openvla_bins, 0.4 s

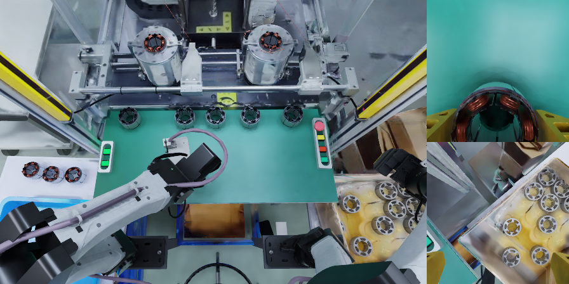R 442 78 591, 29 -2 96, 77 60 -22, 85. L -86 85 715, -9 -3 100, 98 -16 8, 60. Camera 944, -1 -34 -94

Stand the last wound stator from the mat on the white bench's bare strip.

128 128 128 128 128 128 233 95 118 106 128 129 131 54
